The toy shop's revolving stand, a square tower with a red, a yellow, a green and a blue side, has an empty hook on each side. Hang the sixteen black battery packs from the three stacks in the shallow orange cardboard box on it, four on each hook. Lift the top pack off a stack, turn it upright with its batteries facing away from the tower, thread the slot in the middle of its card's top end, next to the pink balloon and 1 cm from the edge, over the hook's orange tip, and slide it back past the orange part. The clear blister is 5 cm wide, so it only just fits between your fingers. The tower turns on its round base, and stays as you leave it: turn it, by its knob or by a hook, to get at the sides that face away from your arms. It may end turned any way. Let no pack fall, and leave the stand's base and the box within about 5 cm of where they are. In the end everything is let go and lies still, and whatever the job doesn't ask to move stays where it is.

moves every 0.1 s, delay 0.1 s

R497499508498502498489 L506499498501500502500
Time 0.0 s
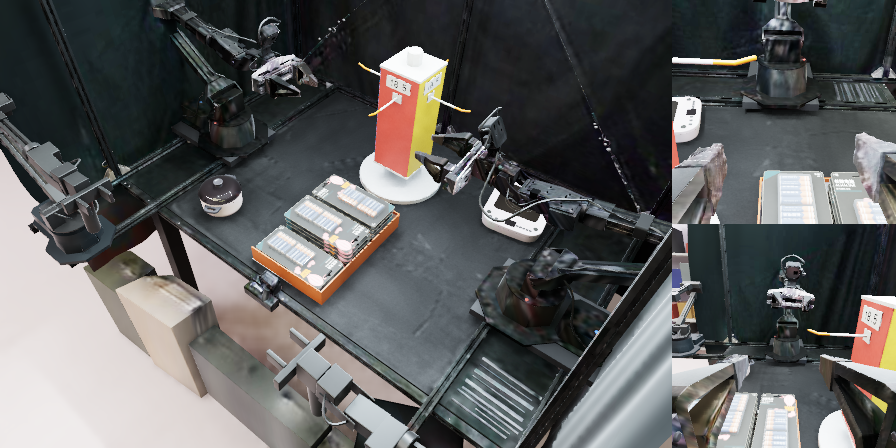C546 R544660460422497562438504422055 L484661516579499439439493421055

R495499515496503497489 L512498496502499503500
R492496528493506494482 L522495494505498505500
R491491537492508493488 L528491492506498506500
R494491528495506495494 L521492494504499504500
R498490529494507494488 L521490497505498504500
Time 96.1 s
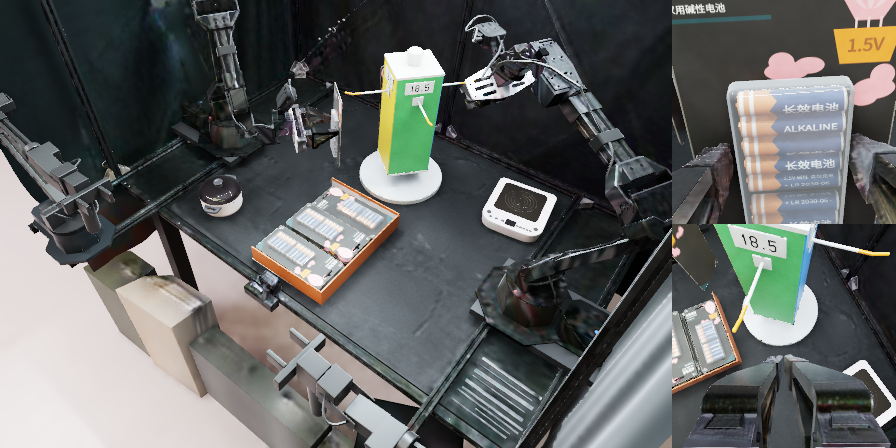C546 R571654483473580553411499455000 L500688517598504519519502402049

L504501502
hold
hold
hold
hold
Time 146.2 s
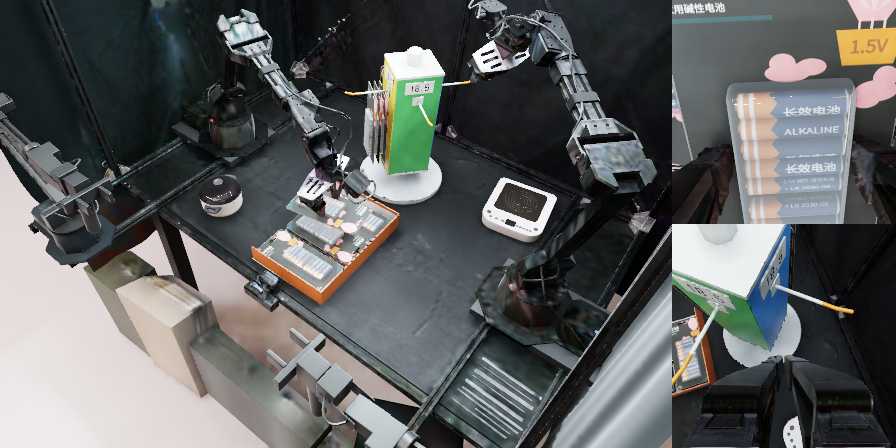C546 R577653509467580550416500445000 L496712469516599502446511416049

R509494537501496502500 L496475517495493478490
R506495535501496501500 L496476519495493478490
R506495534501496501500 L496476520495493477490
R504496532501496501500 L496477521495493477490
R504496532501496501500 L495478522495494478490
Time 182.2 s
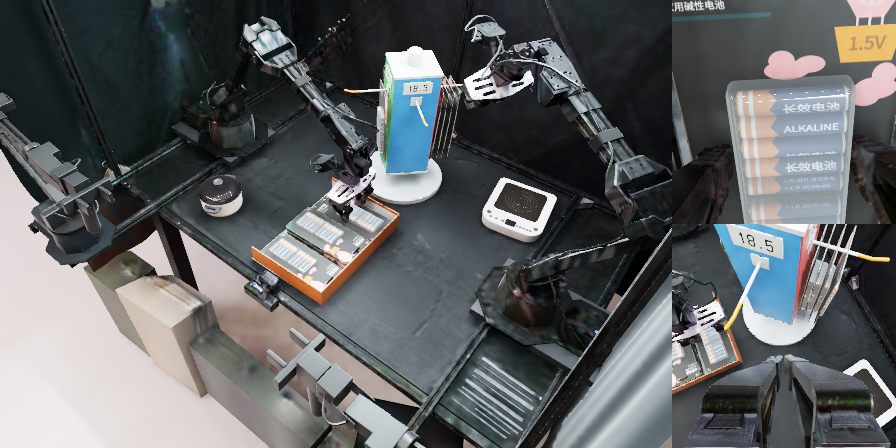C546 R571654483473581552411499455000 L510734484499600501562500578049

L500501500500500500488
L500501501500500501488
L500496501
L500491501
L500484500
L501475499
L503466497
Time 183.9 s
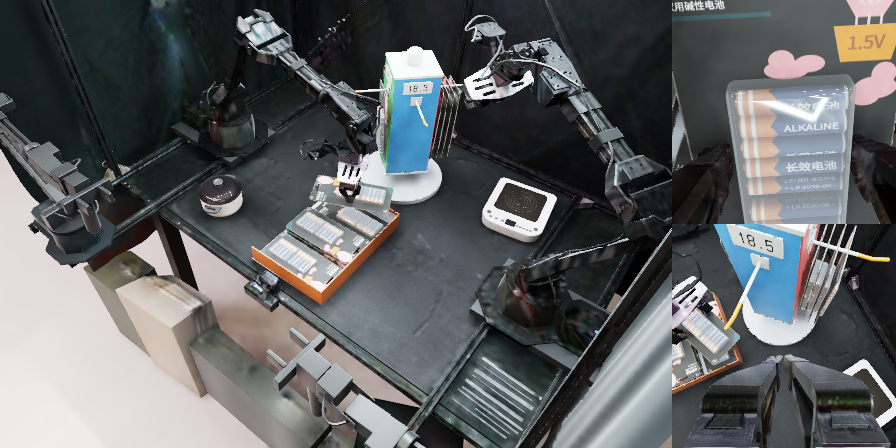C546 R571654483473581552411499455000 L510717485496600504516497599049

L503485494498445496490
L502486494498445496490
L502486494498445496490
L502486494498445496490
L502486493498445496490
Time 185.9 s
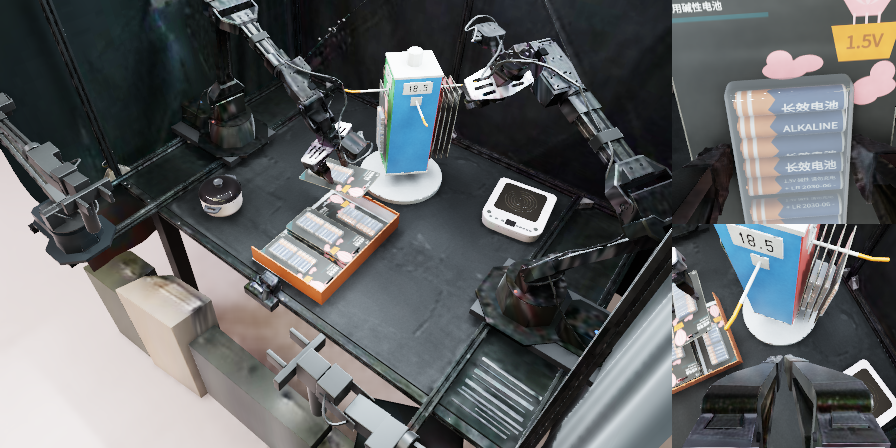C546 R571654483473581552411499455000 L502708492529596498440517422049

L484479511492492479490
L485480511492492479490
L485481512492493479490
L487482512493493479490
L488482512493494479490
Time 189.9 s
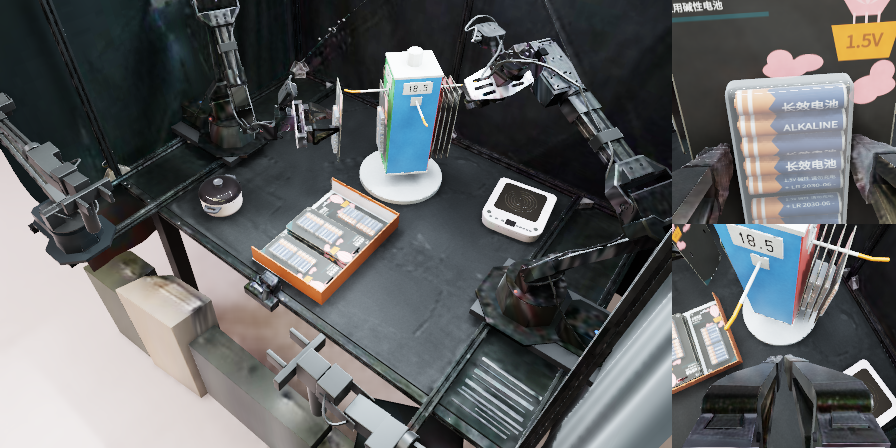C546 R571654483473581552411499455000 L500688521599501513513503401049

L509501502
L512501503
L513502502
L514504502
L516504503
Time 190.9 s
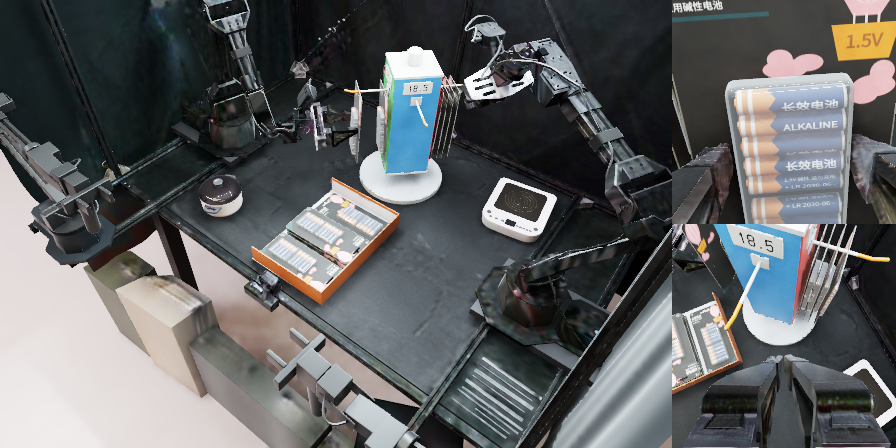C546 R571654483473581552411499455000 L513691522599499513513504401049

L517500502
L516500502
L514500502
L511499502
L510499502
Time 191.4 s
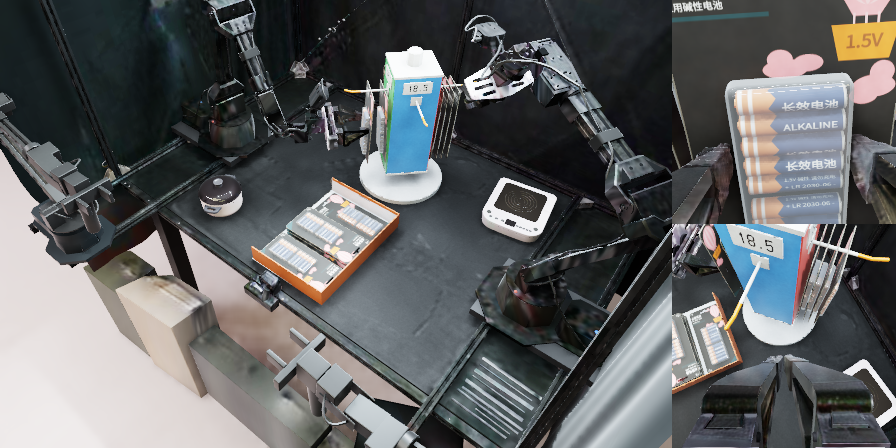C546 R571654483473581552411499455000 L520691523599500513513504401049

L510499502
L510499503
L509499503
L506499502
L503500501
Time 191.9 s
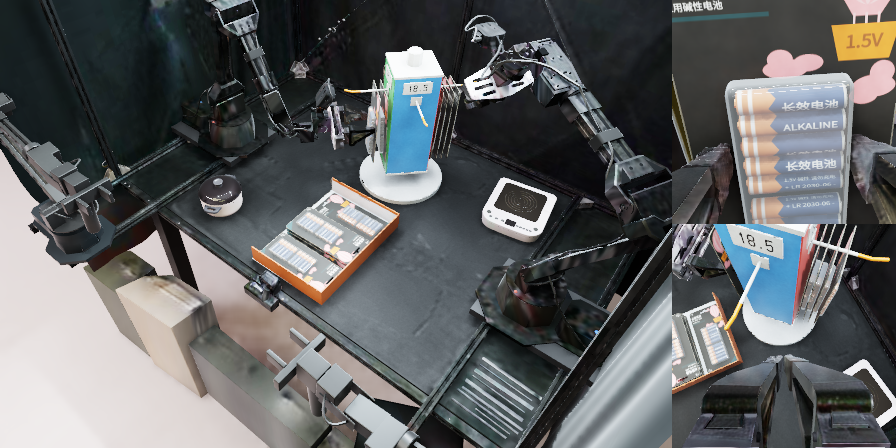C546 R571654483473581552411499455000 L523691523599500512512504401049

L502499501
L501499502
L501500502
L501500502
L501499502
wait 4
L500499501500500500514
L500500501500500500507
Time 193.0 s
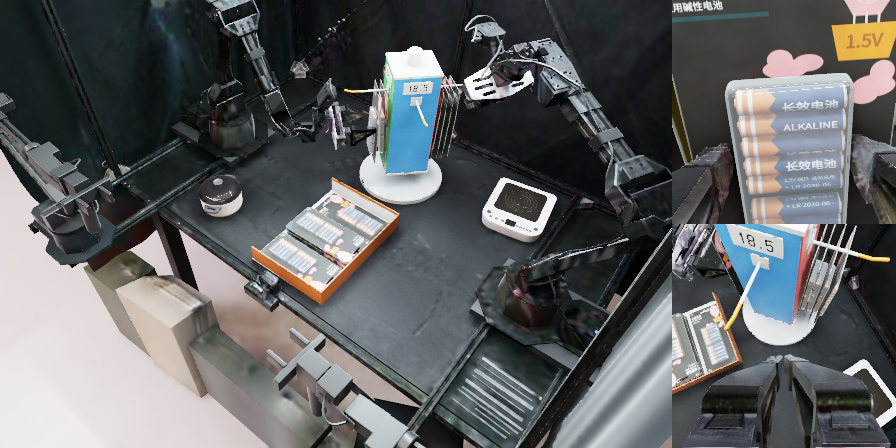C546 R571654483473581552411499455000 L524691523599500512512503401049

L500499500500500500505
hold
hold
hold
L491500498
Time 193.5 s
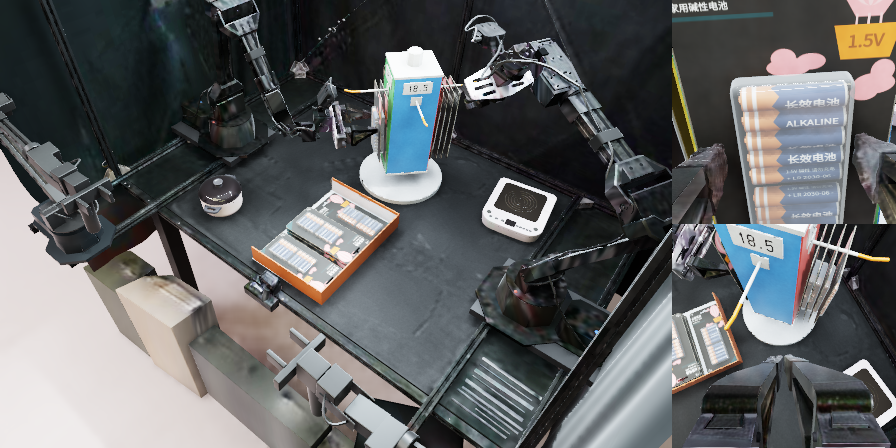C546 R571654483473581552411499455000 L524691524599500513513503401054

L482500497
L475503493501501504500
L471506491503502508500
L476509486505504514500
L480511482507505519500
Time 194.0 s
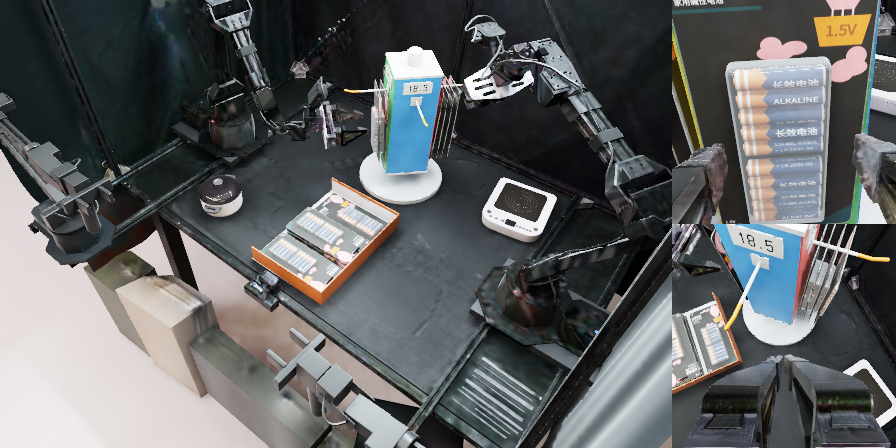C546 R571654483473581552411499455000 L517690521599505512512504401054

L483513478507506521500
L485512473505507521500
L485512470505507521500
L486512468504507521500
L486513466504507521500
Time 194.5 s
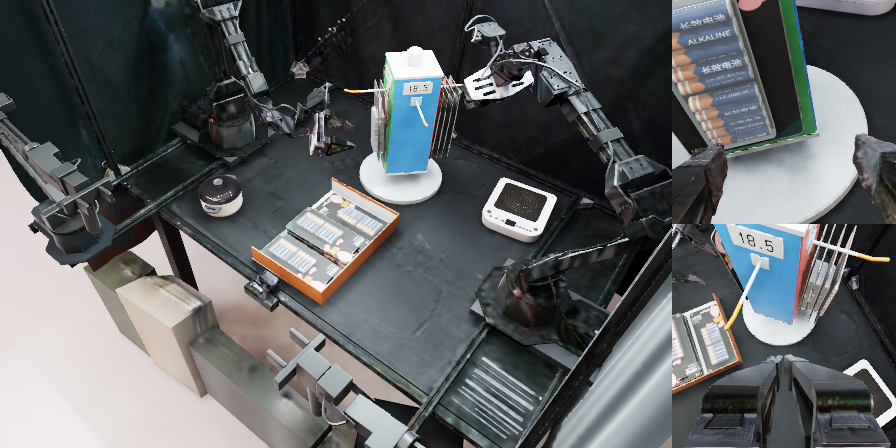C546 R571654483473581552411499455000 L510695512594534506500518402054

L486513464504507521500
L487513463504507521500
L487515462504507522500
L487517462504507522500
L486517462504507521500
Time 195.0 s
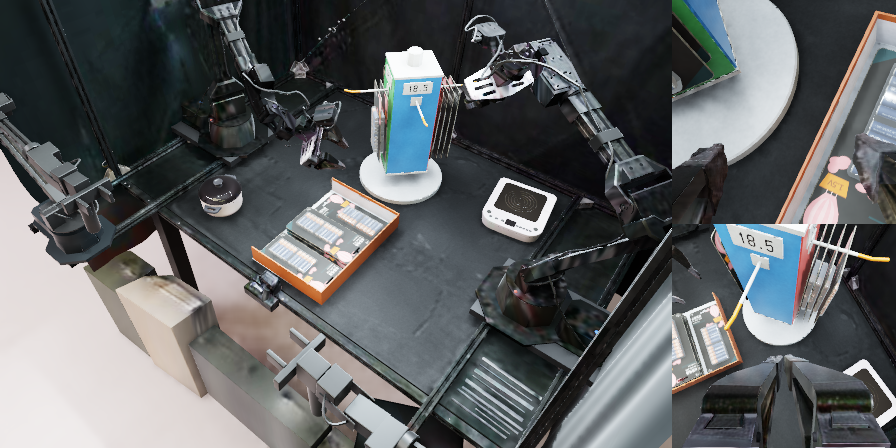C546 R571654483473581552411499455000 L506699499581559501485523404054

L486517461503508521500
L487517462504508521500
L488516463504507521500
L488516464503507521500
L489516466503507521500
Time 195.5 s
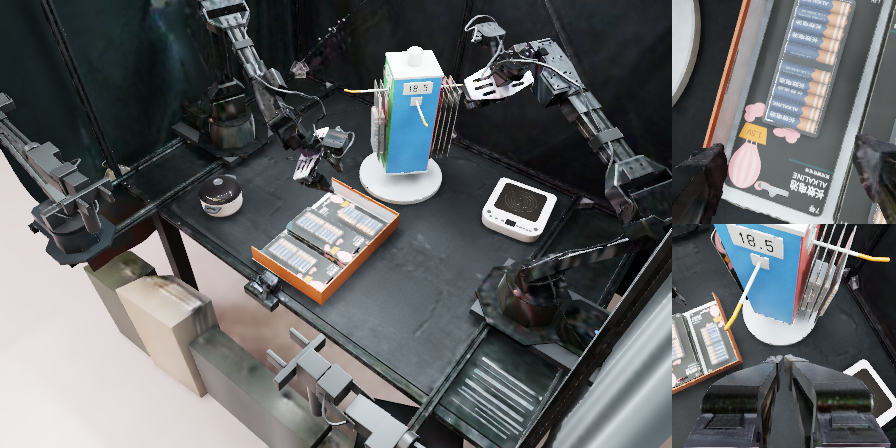C546 R571654483473581552411499455000 L500706483556583498465522409054

L491515469503507521500
L493515472503507521500
L493515473503507521500
L493514475503507521500
L494514477503507521500
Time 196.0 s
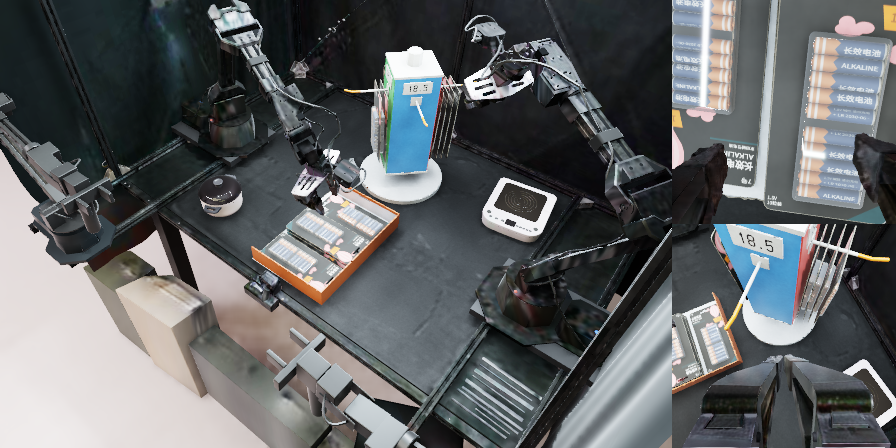C546 R571654483473581552411499455000 L496713470526596499448514416054

L495514480502507521500
L496514482502507520500
L498508489501504513500
L500508494500502506500
L502509497
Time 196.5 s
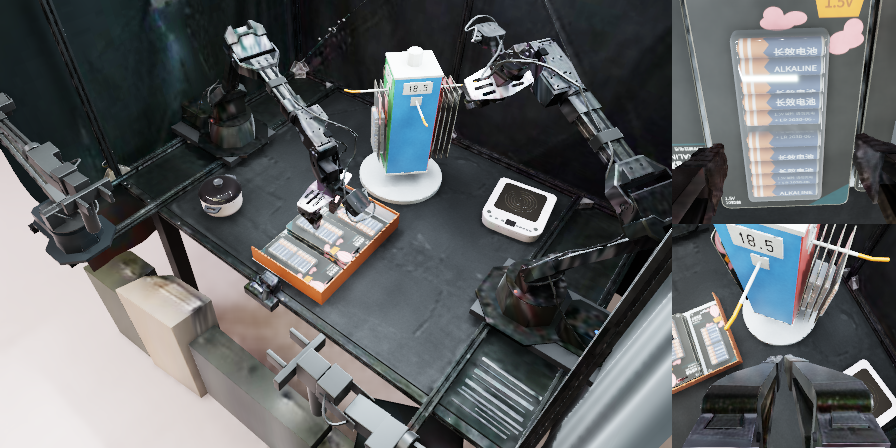C546 R571654483473581552411499455000 L494719464500600503438502421054

L502510497
L502510499
L502510500
L502511502
L501511502
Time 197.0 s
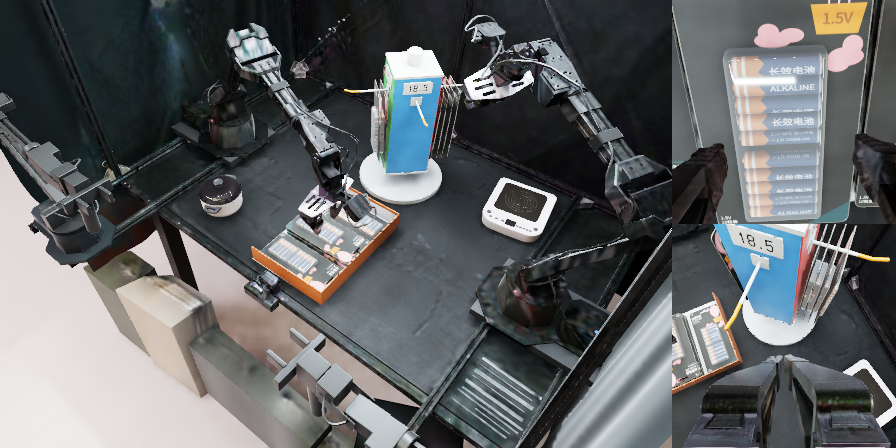C546 R571654483473581552411499455000 L495722463499600502438501422054

L501511502
L500508501
L500505502
L499504501
L499503501
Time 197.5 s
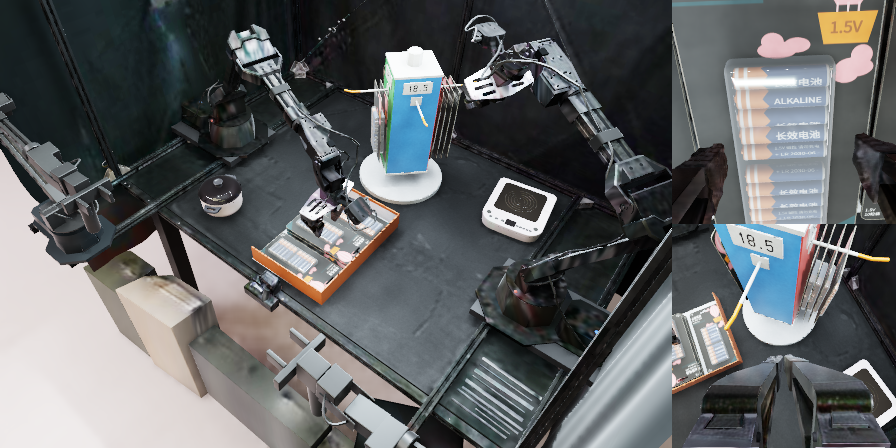C546 R571654483473581552411499455000 L495725463499600502438501422054

L500502501
L500502501
L500502501
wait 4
L501502501
L503503501
L503504502
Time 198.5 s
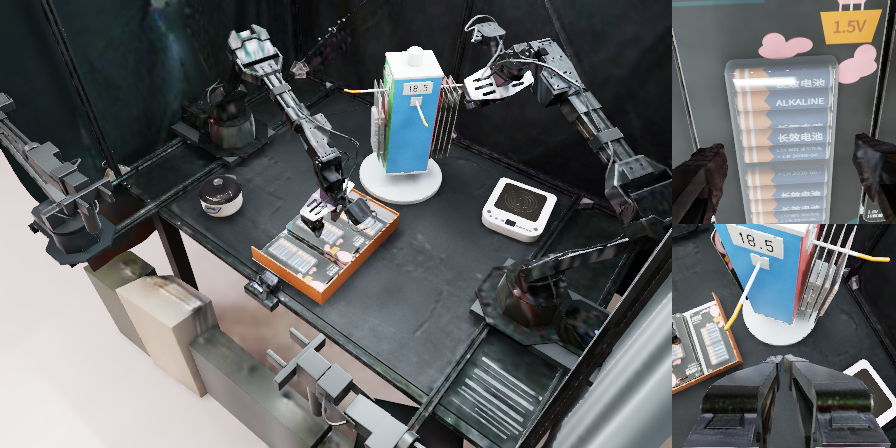C546 R571654483473581552411499455000 L495726464499600502438501422054

L503504502
L501505501
L500507500
L500508500
L500509500
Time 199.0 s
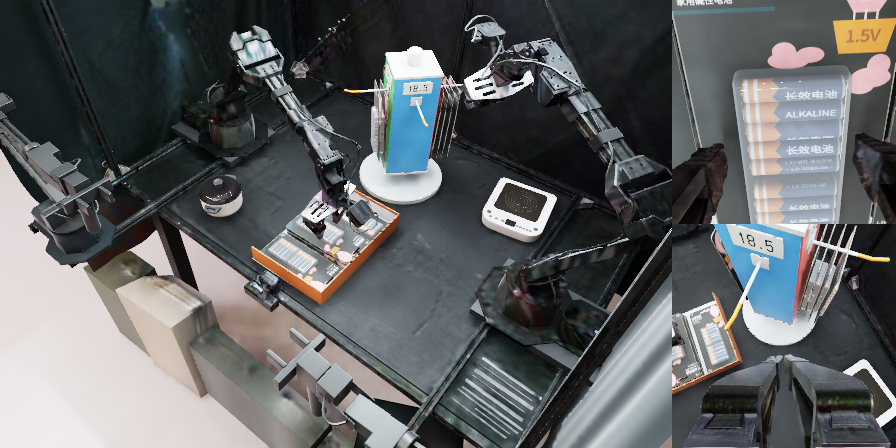C546 R571654483473581552411499455000 L496728464499600502438501422054

L500507501
L500507500
L500506500
L500505500
L500502500
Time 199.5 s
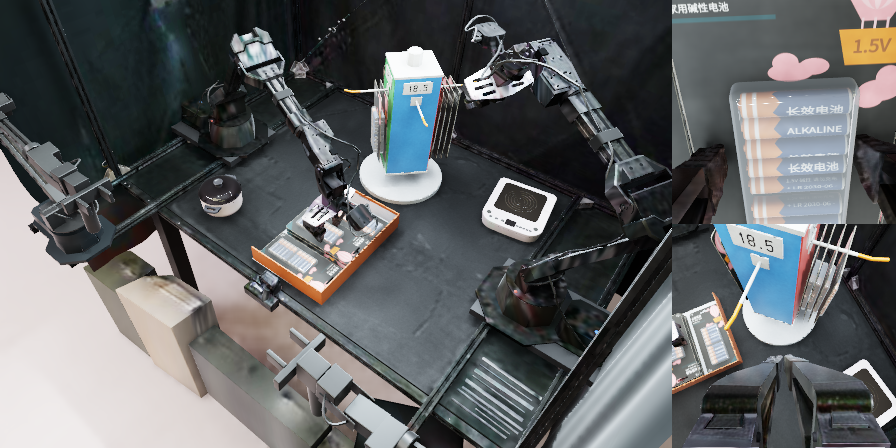C546 R571654483473581552411499455000 L496731464499600502438501422054

hold
hold
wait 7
L500501500500500500482
L500501500500500500482
L501501501500500500488
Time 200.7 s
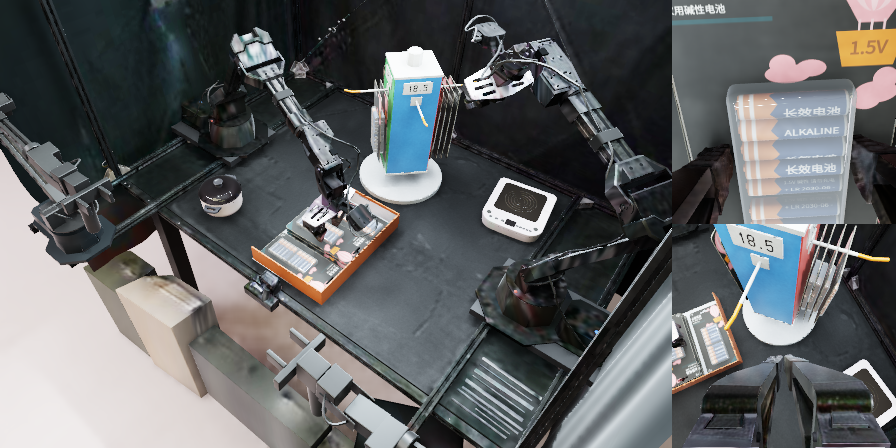C546 R571654483473581552411499455000 L496731464499600501438500422049

L501501501500500500488
L501501501500500500488
L501495501
L501489501
L501478501
L500467500
L502454498
L504443495497500498490
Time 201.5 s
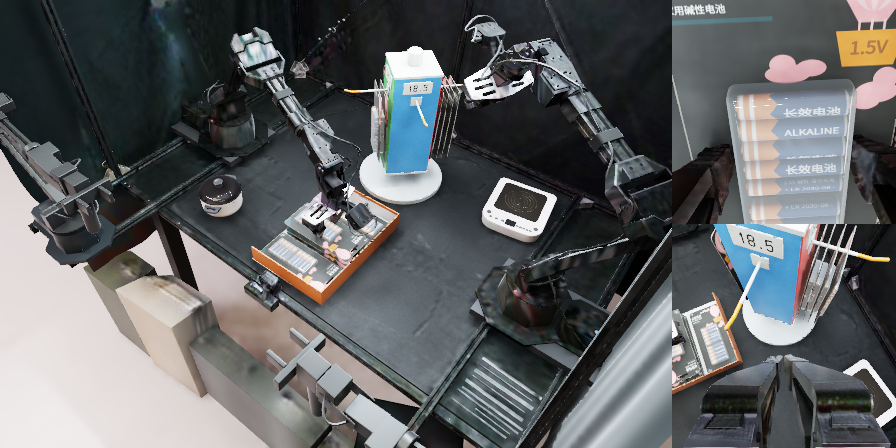C546 R571654483473581552411499455000 L495728465496600505438502422049

L504445498495498492490
L503452501494496486490
L500461507494494481490
L496467510494493479490
L494471514494493477490
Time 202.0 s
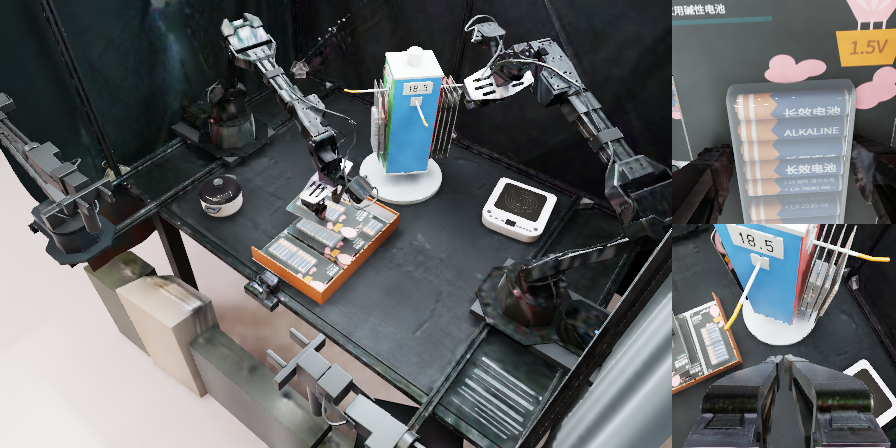C546 R571654483473581552411499455000 L496714468511599502444508417049

L494471517494493477490
L495472520494493477490
L495473522494494477490
L495474524494494477490
L495474525494494477490
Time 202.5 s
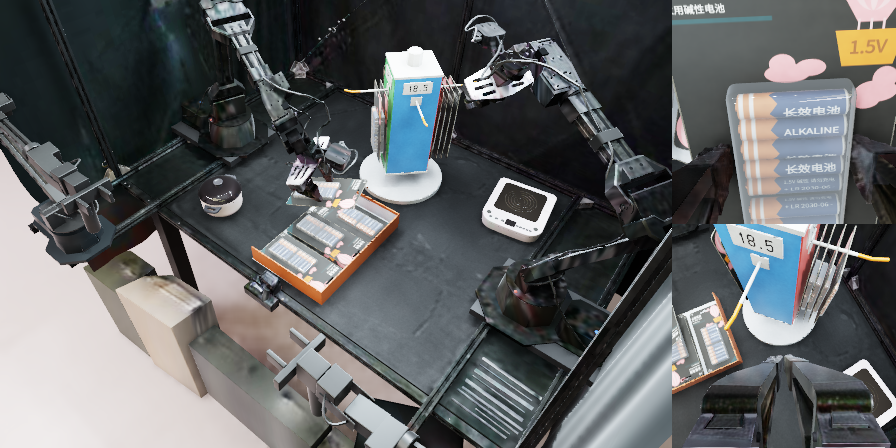C546 R571654483473581552411499455000 L494706477542591500460518410049

L496476527495494477490
L496477528495494477490
L496478528495495477490
L497479529495495477490
L498481530496495477490
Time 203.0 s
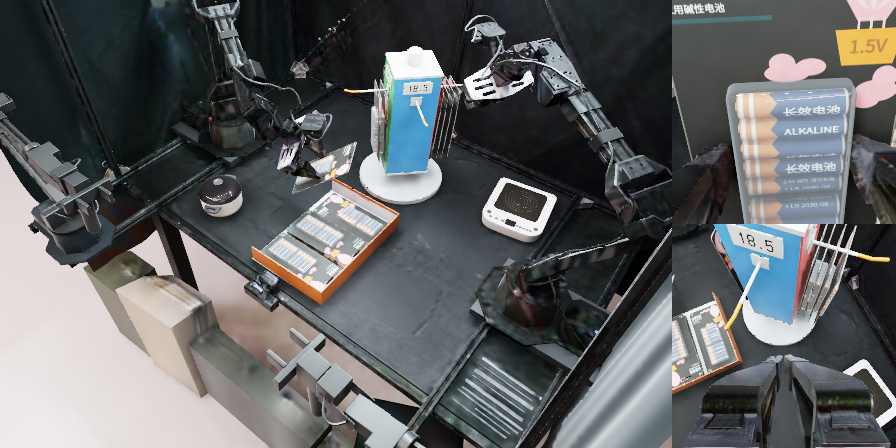C546 R571654483473581552411499455000 L492698490569573500478521405049

L499483531496495476490
L500485531496495476490
L500486530496495477490
L502486529495495477490
L503487529495495477490
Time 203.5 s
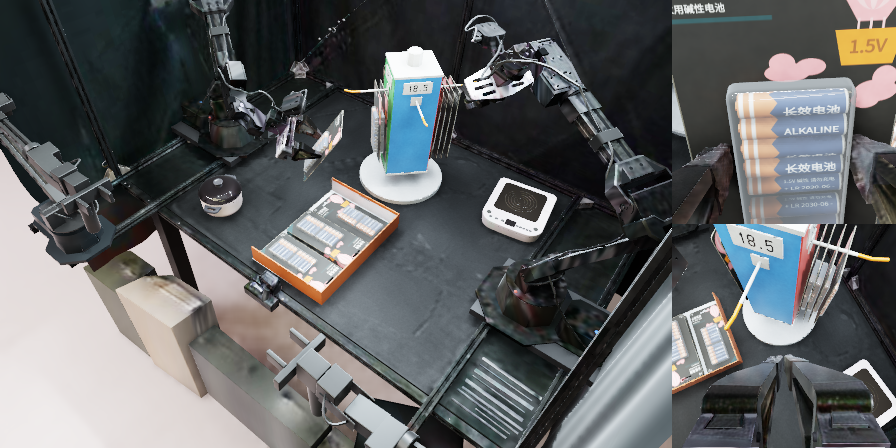C546 R571654483473581552411499455000 L492694504588547504495518402049

L505488528495495476490
L507489527496495476490
L505492516498497484490
L506494514498497486490
L508495515497496485490
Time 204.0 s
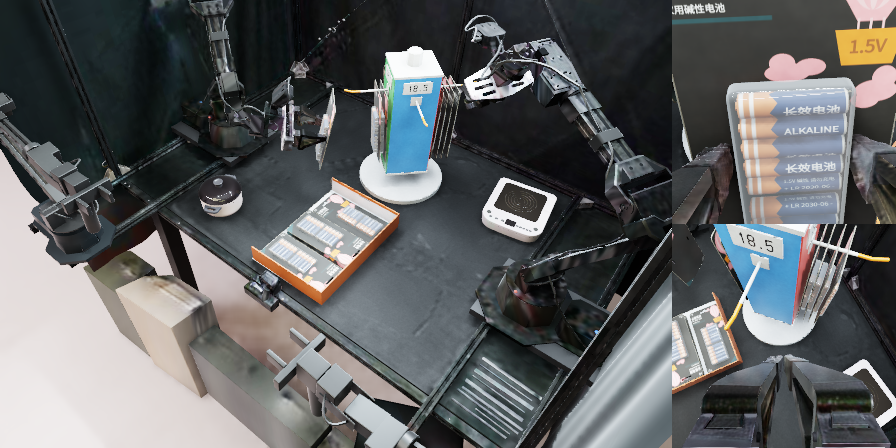C546 R571654483473581552411499455000 L493690514597522508506510401049

L508495516498496486490
L509496511500497489490
L509497507500499493490
L509498505500499494490
L508498504500499495490
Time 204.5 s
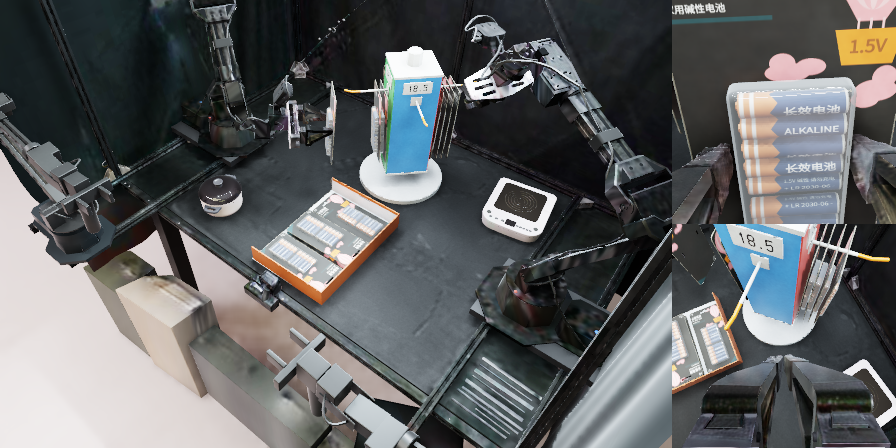C546 R571654483473581552411499455000 L497689519599507511511503401049

L508498503500499496490
L508498503500499496490
L507498503500499496490
L505497502501500497490
L502497500
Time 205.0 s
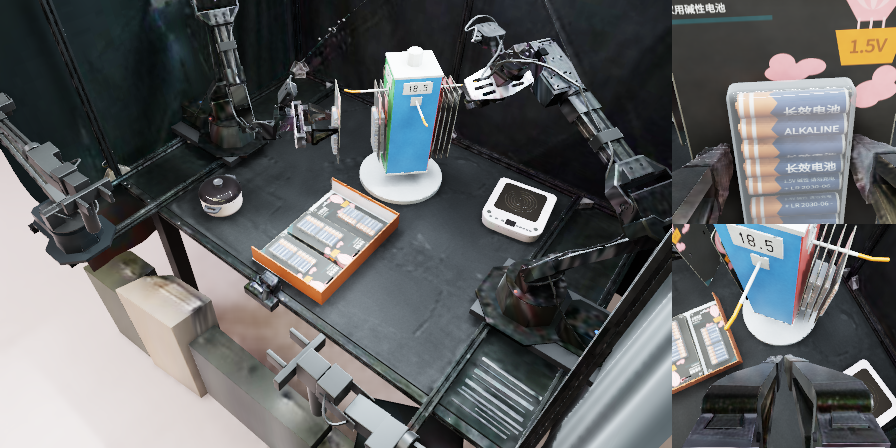C546 R571654483473581552411499455000 L500689521599503513513502401049

L501498500
hold
hold
L503499501
L505499501
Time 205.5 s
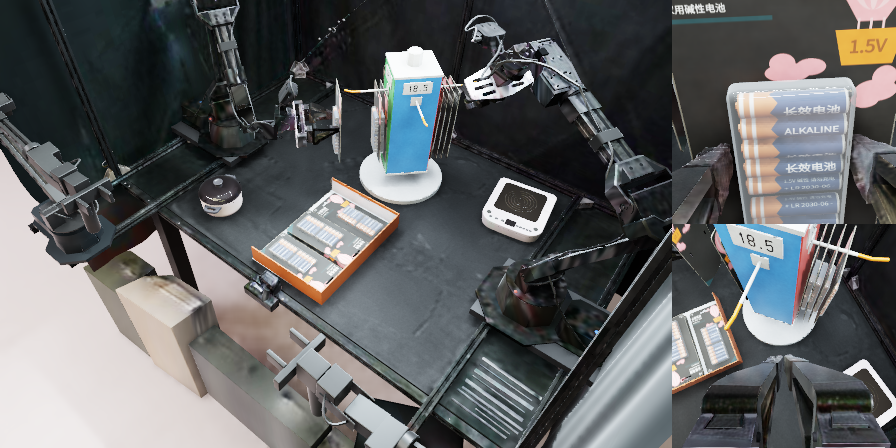C546 R571654483473581552411499455000 L501689521599502512512502401049

L508499502
L510500501
L512501500
L513501499
L514501499
